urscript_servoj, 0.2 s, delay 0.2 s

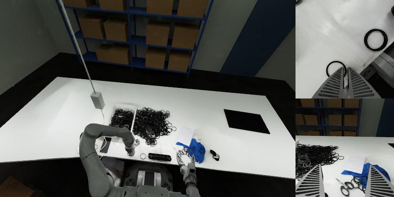R joints -143 4 8 -165 4 -24 6, 355 -262 228, 93 -1 -37, -1 -100 1, 119. L joints -34 43 138 -112 -118 46 24, 375 195 14, 0 0 -100, -70 -71 0, 11. Camera -51 35 1280, 68 5 -73, 10 -99 3
servoj([-2.5009, 0.0718, 0.1440, -2.8860, 0.0771, -0.4146, 0.0981]) # right
rq_move(3) # right
servoj([-0.5978, 0.7431, 2.4055, -1.9573, -2.0517, 0.8039, 0.4274]) # left
rq_move(232) # left

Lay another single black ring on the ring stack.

servoj([-0.6209, 0.7514, 2.4042, -1.9721, -2.0667, 0.8179, 0.4335]) # left
rq_move(255) # left
